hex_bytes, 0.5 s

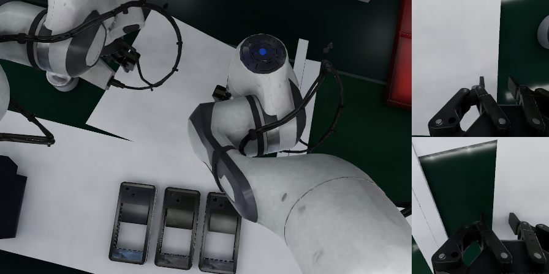R 80 884 240, 0 100 0, -91 0 41, 46. L -201 860 357, 2 100 -2, -88 3 47, 45. Camera 898, 0 98 21, 100 0 0

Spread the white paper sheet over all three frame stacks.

8008008008008008007D38047F88738007FE7FA7C7
